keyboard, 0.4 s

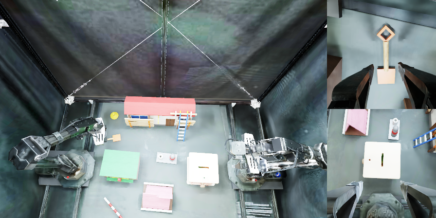R 308 898 206, -45 89 1, 2 -1 100, 54. L -312 1188 389, 1 100 0, -18 1 98, 38. Camera 1238, 2 90 43, 100 -2 0

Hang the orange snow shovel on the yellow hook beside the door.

R> x1 L> a3 f15 w2
